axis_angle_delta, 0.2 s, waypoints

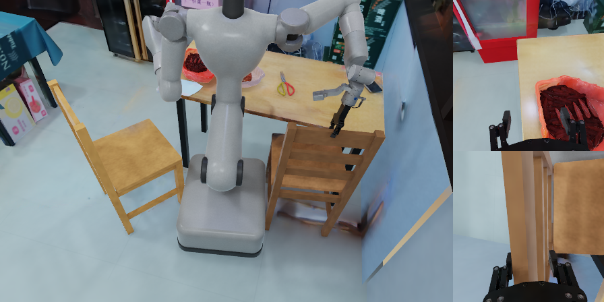R -147 -453 138, -21 19 -96, 98 -1 -22, 49. L 457 333 173, 77 -21 -60, -24 -97 3, 71. Camera -1170 -72 1073, 67 4 -74, 10 -99 3

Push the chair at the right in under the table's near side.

right position: 3.2 -0.3 -0.6; rotation: -0.11 -0.98 0.16 2.0; gripper: 4.5
